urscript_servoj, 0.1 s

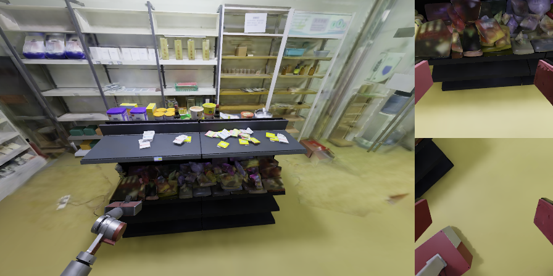R joints 49 -35 -9 -108 64 105 12, 194 -836 222, 32 -25 -91, -60 -80 0, 84. L joints -81 -89 102 -102 16 46 -19, 561 432 -92, 76 3 -65, 3 -100 -1, 84. Torso joints 392. Base. Head 0 34. Camera 51 0 715, 84 -1 -55, 0 -100 2
servoj([0.8608, -0.6142, -0.1503, -1.8851, 1.1237, 1.8393, 0.2154]) # right
rq_move(0) # right
servoj([-1.4219, -1.5593, 1.7838, -1.7723, 0.2860, 0.8005, -0.3403]) # left
rq_move(0) # left
set_torso([0.392])
set_base([0.000, 0.000, 0.0000])
set_head([0.0005, 0.5887])

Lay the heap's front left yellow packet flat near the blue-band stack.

set_base([0.009, 0.004, 0.0136])
